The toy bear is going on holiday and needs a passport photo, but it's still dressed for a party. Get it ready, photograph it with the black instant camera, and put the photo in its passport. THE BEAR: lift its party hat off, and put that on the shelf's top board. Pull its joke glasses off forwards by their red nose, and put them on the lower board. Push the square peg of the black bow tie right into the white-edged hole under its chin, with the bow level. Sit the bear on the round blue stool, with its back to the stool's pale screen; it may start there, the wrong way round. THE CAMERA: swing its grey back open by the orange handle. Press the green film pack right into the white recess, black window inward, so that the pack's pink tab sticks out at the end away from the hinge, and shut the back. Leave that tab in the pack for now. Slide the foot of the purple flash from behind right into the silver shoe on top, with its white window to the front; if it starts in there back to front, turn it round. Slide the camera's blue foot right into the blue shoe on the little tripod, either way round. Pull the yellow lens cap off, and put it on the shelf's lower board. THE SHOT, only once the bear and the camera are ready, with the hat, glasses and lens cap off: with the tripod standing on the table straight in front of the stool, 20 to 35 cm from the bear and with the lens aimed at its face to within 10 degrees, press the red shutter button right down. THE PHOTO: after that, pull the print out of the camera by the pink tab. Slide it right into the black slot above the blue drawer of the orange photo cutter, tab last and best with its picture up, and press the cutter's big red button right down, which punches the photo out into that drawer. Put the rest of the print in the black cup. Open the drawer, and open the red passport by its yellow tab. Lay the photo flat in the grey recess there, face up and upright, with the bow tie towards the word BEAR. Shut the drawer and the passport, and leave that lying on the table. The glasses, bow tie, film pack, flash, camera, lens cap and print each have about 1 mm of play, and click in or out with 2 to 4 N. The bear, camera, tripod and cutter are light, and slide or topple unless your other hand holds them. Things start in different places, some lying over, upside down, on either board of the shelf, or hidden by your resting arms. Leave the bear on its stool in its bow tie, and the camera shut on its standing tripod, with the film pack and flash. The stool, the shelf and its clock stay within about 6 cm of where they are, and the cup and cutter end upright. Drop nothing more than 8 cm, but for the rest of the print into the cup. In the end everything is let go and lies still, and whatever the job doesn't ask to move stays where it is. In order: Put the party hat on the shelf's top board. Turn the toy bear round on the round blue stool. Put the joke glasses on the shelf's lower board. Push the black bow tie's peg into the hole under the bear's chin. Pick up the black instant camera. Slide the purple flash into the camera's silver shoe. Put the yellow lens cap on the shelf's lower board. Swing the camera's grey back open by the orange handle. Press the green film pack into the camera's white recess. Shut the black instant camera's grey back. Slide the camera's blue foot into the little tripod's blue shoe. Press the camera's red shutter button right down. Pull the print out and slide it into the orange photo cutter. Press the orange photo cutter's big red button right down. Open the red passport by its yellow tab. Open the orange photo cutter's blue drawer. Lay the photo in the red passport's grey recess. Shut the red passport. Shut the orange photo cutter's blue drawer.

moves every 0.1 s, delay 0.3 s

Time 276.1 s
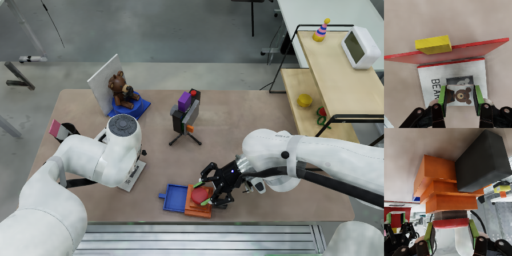C557 R505698309424557470537500407056e611584258 L440709342481598510545500589044e424591232

L502501500
L501501501
hold
hold
hold
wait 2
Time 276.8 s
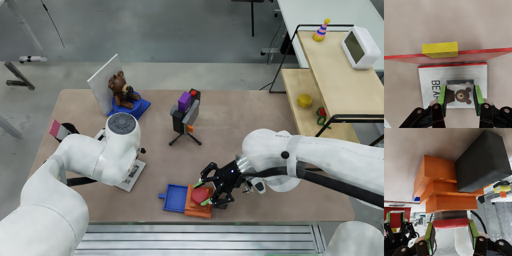C557 R505698309424557470537500407056e611584258 L440710342481598509542500591044e424591233

hold
L501505500
L501508499498500500490
L501510499
L500505501
L500504501
L500505499
L499505500
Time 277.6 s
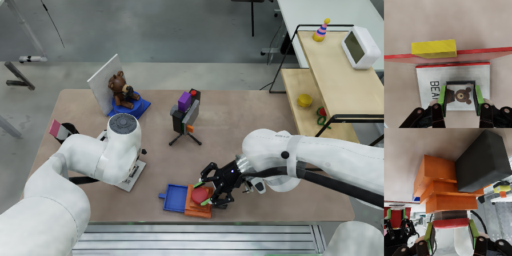C557 R505698309424557470537500407056e611584258 L441713342482598507542501591044e424591236

L499505500
L499504500
L499503500
L499502500
hold
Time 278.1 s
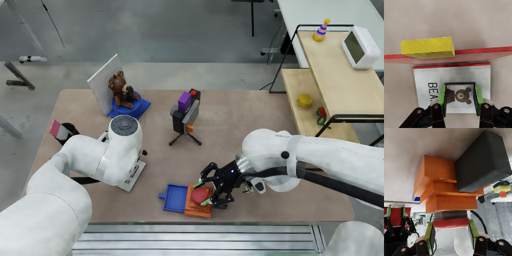C557 R505698309424557470537500407056e611584258 L441715341481598507542501591044e424590238

hold
hold
hold
hold
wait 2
L500500500499500500514
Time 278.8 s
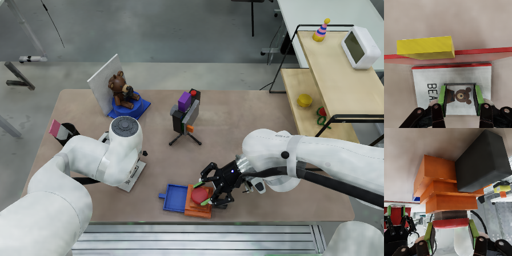C557 R505698309424557470537500407056e611584258 L441716341481598507542501591044e424590238

L500500500499500500512
L500499500499500500512
L500499500500500500507
hold
hold
hold
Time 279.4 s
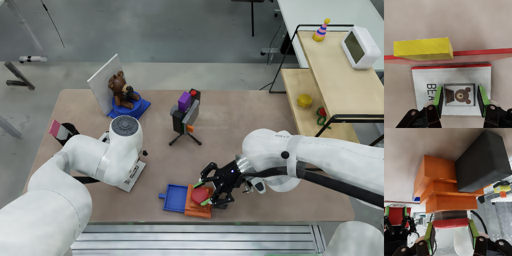C557 R505698309424557470537500407056e611584258 L441716342481598507542502591056e424590238

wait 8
L500491500
L500482500
L500476500
L501478499
L500489500
L500497500
hold
